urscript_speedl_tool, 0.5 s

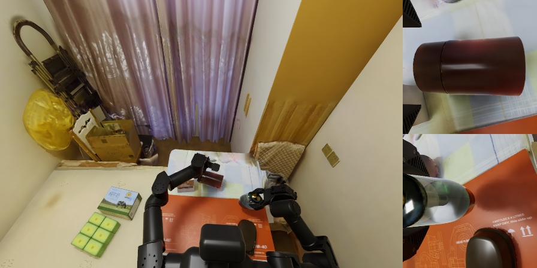R 325 1043 434, -53 81 24, -37 3 -93, 76. L 12 1117 666, -3 97 22, -33 20 -92, 108. Camera 1237, 0 72 70, 100 0 0

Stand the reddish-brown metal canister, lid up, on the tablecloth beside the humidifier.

speedl(in_tool([0.008, -0.006, -0.007, 0.00, 0.01, 0.06]), a=5) # right
rq_move(170) # right
speedl(in_tool([0.000, 0.001, 0.016, 0.01, -0.02, -0.02]), a=5) # left
rq_move(0) # left
